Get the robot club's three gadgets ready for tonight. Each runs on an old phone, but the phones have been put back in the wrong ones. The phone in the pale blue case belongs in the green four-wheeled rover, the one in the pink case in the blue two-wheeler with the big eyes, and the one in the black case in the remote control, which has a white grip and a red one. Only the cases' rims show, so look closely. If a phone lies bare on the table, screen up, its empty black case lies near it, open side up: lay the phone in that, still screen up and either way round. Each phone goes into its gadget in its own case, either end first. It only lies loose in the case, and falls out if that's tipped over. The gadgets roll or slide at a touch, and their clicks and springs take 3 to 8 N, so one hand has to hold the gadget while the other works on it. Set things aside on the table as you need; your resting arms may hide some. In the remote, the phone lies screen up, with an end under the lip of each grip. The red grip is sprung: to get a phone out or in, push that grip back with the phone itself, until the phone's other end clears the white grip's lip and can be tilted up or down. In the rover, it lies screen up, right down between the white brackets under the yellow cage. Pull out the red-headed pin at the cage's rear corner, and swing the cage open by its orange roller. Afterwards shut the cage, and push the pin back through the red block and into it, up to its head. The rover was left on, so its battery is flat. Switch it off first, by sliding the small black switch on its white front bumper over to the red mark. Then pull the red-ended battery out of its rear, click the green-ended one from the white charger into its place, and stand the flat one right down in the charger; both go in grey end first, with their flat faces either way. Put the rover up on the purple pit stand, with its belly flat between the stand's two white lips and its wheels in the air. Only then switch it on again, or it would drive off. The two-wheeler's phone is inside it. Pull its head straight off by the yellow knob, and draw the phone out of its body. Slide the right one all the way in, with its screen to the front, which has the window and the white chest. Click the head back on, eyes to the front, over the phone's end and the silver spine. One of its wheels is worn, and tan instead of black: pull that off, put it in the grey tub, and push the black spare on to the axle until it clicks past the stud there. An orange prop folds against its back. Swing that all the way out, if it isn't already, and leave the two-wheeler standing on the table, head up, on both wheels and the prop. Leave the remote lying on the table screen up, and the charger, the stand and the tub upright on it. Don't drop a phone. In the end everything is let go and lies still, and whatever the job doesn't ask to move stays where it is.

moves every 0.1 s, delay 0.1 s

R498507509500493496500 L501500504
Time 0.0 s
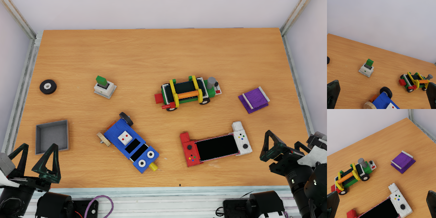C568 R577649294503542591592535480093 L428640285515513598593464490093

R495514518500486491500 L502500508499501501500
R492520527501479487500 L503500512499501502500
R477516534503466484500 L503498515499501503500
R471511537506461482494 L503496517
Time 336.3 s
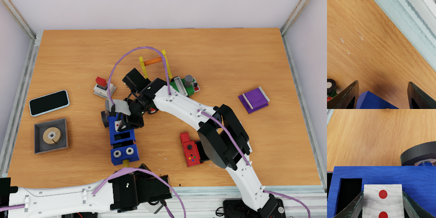C568 R460703319435569469481524595036 L484702274508593535431530434052

R484429494495498520490 L503497501501499496500
R490424494490501520490 L504496502502494491500
R495422493485505518490 L506495502503489486500
R503422496480508517490 L507494504503485481500
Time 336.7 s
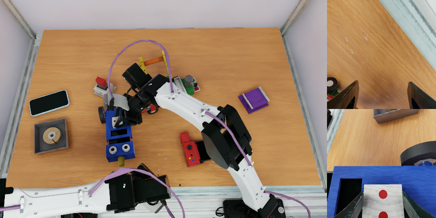C568 R459693320429563469485529595036 L485702275512592537436535432052

R511429498477509515490 L510492505503483478500
R520439498476509513490 L511493507502483478500
R527448497475509511490 L512494507502484480500
R522462492479505509490 L511495506502488484500
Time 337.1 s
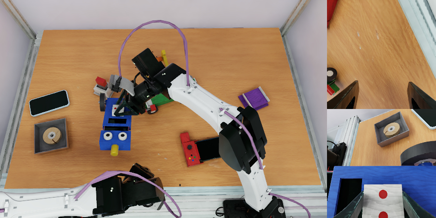C568 R464676324420553472498544590036 L486700276523588542455548424052

R523465491479504509490 L511494506502488484500
R525465491479503509490 L510494507502487482500
R531467490477505510490 L510493508502486480500
R534466490476505510490 L511492509502485479500
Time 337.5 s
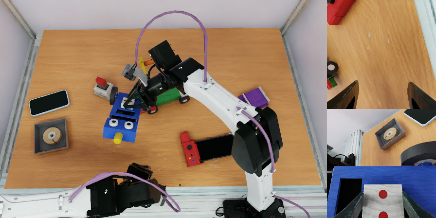C568 R473670327416547474507558581036 L487700277530583547472555421052

R535470488475506511490 L513491510502485478500
R532472487476505512490 L514490511502485477500
R530479483475505513490 L514490512501485477500
R529483483475505514490 L514489513501485476500
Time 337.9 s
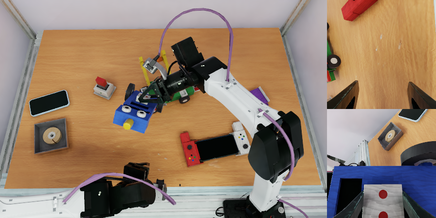C568 R485666328411541478518574565036 L488699280538576553493559419052

R528487483476506515490 L515488514501486475500
R528488484477506516490 L514488516500486475500
R526490483478506516490 L514487517500486475500
R524491483480505516490 L515485519500485474500
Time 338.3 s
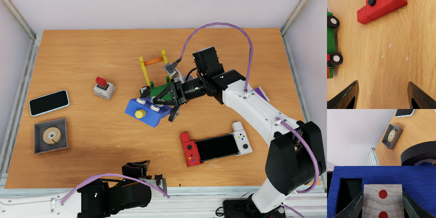C568 R497668326406530486523589539036 L491698282547567558516557420052

R522492484481504516490 L514485521500485473500
R522493484482503516490 L513485522499486473500
R522494485483503515490 L513485524499487473500
R523495484484503514490 L514484524499487473500
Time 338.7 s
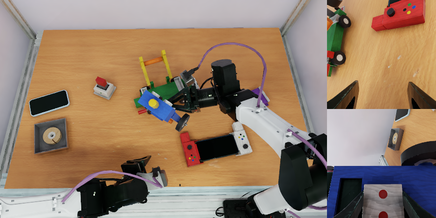C568 R504670324403521493519596518036 L492697286551559562536552422052

R515492486491500512490 L515484524499488473500
R507489487497496510490 L515486524498489473500
R500487489502494508490 L514486525498489473500
R498491489504493506490 L514485525498490472500
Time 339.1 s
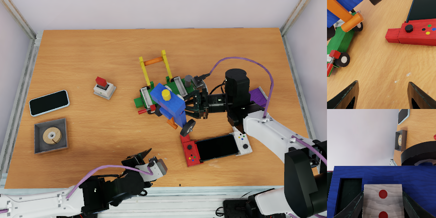C568 R509669324401514497513599506036 L494695293555548568555541427052

R499495488504493505490 L515484523498492471500
R499498488504494504490 L516484523498492470500
R499499489503495503490 L514484516498495477500
R499500493503496502490 L514483515499496477500
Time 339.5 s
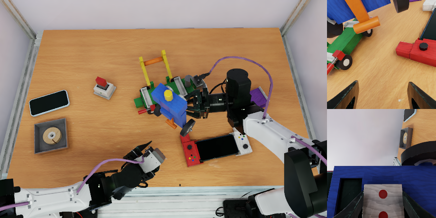C568 R509668322401510493510599507036 L496695299556539573569527433052

R500499497503498501490 L512482514499496479500
L511487515499496480500
L508491512499498485500
L508490511500498486500
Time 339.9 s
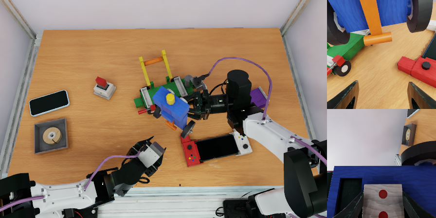C568 R509667321401509491508599509036 L498693302558531576575515436052

R500501502 L507489511500498486500
R500501502 L508491511499498486500
R500501502 L507492512499497486500
L506491511500498487500
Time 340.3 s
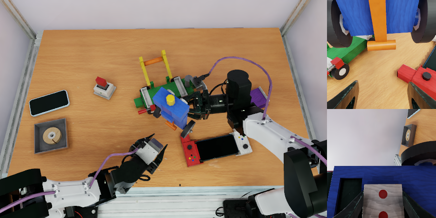C568 R509667321401509491508599511036 L499692304558526577579506439052

L506491508501499490500
L505491506501500493500
L504492505501500495500
L504494504501501496500
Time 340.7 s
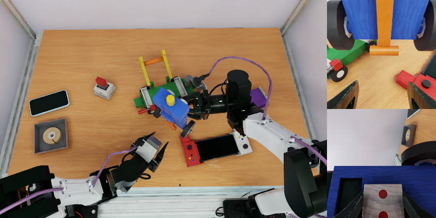C568 R509667321401509491508599511036 L499691305558524578580503440052

L504494504501501497500
L504495504501501497500
L504497502
L504498501
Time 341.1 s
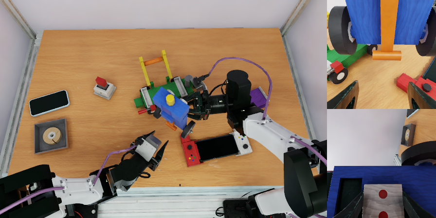C568 R509668321401510491509599510036 L500690306559522578580501440052

L503497500
L502497501
L502497501
L501498501
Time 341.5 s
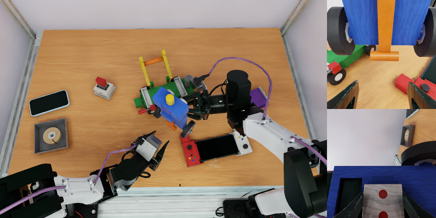C568 R509668321401510492509599510036 L500690306559521578579500439052

hold
hold
hold
L506500507500500501505
L511500514500500500505
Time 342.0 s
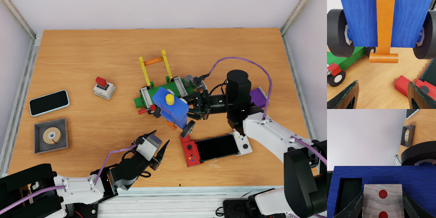C568 R509667321401510492509599510036 L501689306560521578579500439053

L511501514
L511504513499501501500
L510503509
L511501510
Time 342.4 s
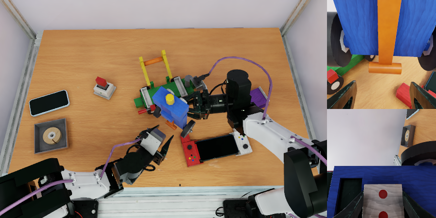C568 R509667321401510492509599510036 L505689312559520578580498440056

L508502507
L506505505499502502500
L505506504499502503500
L506507505499502503500
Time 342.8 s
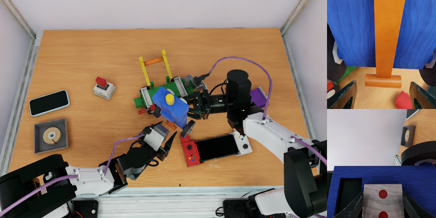C568 R509667321401510492509599510036 L507688314560519578579497439056

L506508506499501503500
L506509506499501503500
L505509505499501503500
L503507503500501503500
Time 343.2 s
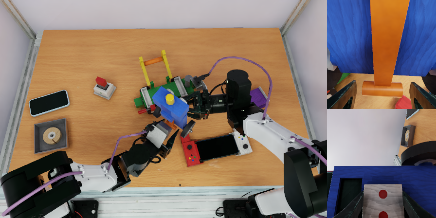C568 R509667321401510492509599510036 L508689316560520577579497439056

L501505501
L500504500
L500503500
L500503500
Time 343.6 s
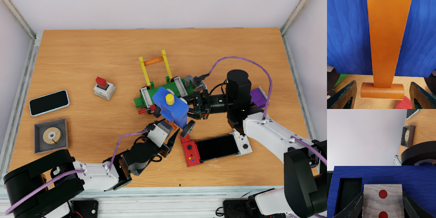C568 R509667321401510492509599510036 L508690316560521577579498439056

L500503500
L500503500
L500502500
hold
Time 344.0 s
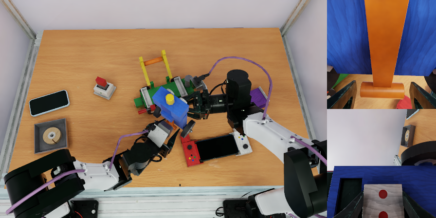C568 R509667321401510492509599510036 L509690316560521577579499438056

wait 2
L500501500499500500495
L500501499499500500495
L500501499499500500494
L500501500499500500494
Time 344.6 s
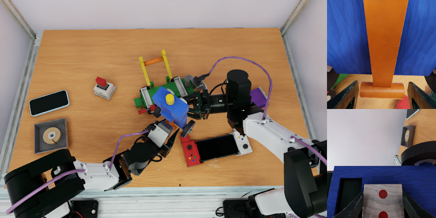C568 R509667321401510492509599510036 L509690316560521577579500438051

L500500500500500500494
L500500500500500500494
L500499500500500500494
L500499500500500500494
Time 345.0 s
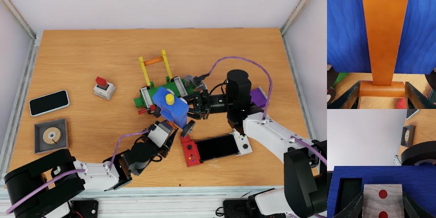C568 R509667321401510492509599510036 L508691316560522577579500438042

L500499500500500500494
L500499499500500500494
L500499499500500500495
L500499499500500500495
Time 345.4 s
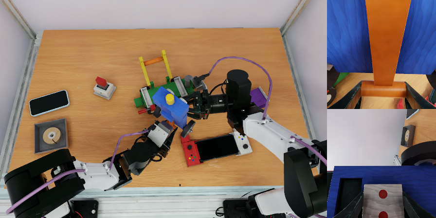C568 R509667321401510492509599510036 L508691316560522577579500438040

L500499499500500500507
hold
L497504496498500503500
L494509493496500506500
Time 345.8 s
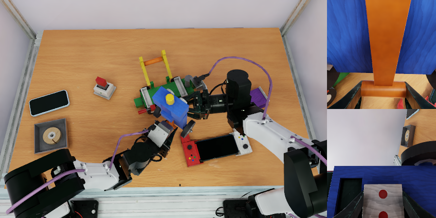C568 R509667321401510492509599510036 L508691316560522577579500438040

L492509490494500507500
L489510489494499507500
L487510487493499508500
L486511486493499508500
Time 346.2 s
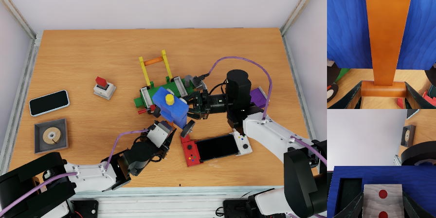C568 R508667321401510491509599511036 L507691315559529575579500438040

L484511484493499509500
L483511483493499509500
L482511482493499509500
L481510482493499509500
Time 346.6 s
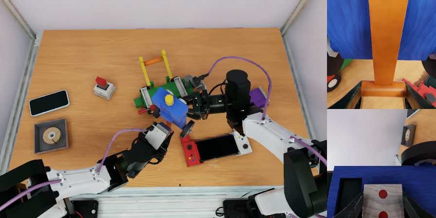C568 R508667321401509491509599511036 L504690311557537573579500438040

L481509482493499509500
L481508482493499510500
L481507483493499510500
L482506484493499510500
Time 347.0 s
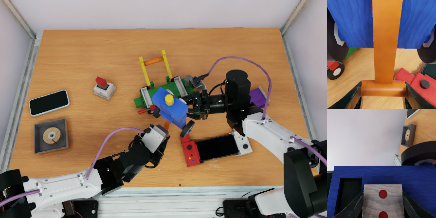C568 R508667321401510491509599510036 L501689307556542571579499438040

L483504485493499510500
L484503485493499510500
L485502486493500509500
L486501487494500509500
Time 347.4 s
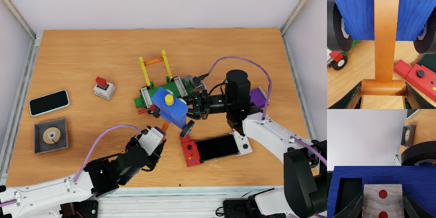C568 R508667321401510491509599510036 L498686304554550568579499438040

L487499488494500508500
L488498489495500508500
L490496489495500507500
L491495490496500506500
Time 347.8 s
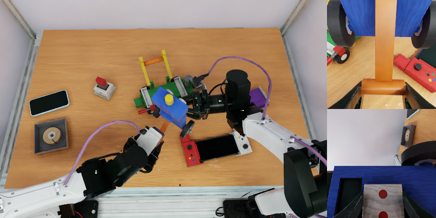C568 R508667321401510491509599510036 L496684302552555566579500438040

L495490493498500503500
L498486495499500501500
L499488497
L500490498
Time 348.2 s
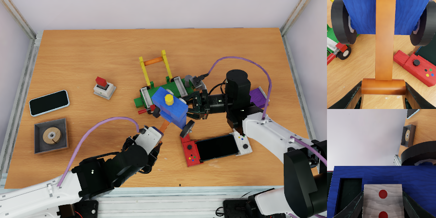C568 R508667321401510491509599511036 L495682300550559564579500438040

L501492498
L501492499
L501492499
L501492499
L501493499
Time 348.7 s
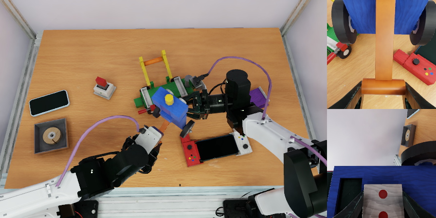C568 R508667321401509491509599510036 L495682300550559564579499438040

L501493500
L501494500
L501494501
L501495501
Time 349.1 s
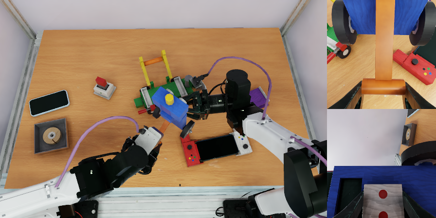C568 R508667320401509490508599509036 L495681299550558564579499438040

R500502501 L501495502
R500503501 L501496502
R500502501 L501496502
R500502501 L501496502
R500502501 L501496502
R500502501 L501496502
R500502501 L501496502
R500503501 L501496502
R500503501 L501496502
R500503501 L501496502
R500503501 L501496502
R500503501 L501497502
R500503501 L501497502
R500503501 L501497501
R500503501 L501497501
R500503501 L500494500501499499490
R500503501 L500491500500499500490
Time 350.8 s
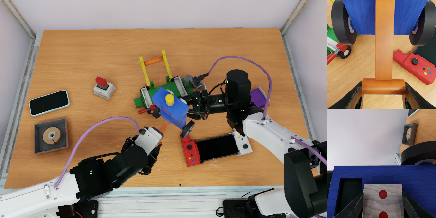C568 R508666320401509490508599510036 L495681299550558564578500438040

R500502501 L499488499
R500503501 L498486499499498501490
R500503501 L499487499
R500504502 L499489500
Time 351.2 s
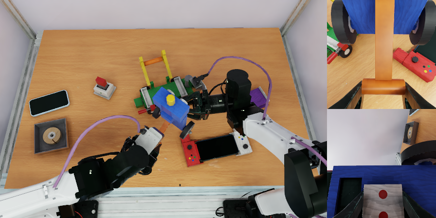C568 R508666319401508488507599510036 L495680299549561563578502437040

R500504503 L501493503502497496490
R500505504500503499490 L502496505503497495490
R500504504500503499490 L502499506505497494490
R500504504500503499490 L503501508506497493490
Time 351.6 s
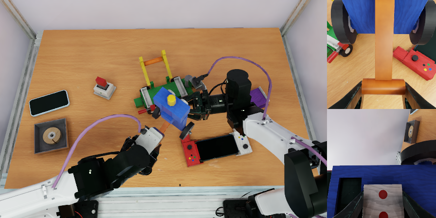C568 R508666319401508488507599510036 L495680299548561563578503437040

R500505504500503498490 L503501507505497493523
R499504503498502498490 L503499506504497493523
R499502502496501499490 L503499504502497493519
R498493493495495502490 L499516499497498499500
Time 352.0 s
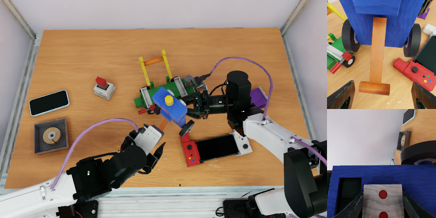C568 R509671324401514499513598513036 L496672302553548570579501439062

R496487487496492504490 L497529496493499504500
R497486487496491504490 L496534495492500506500
R497486487497492504490 L496534495492500507500
R498486488498492504490 L496532494493500506500
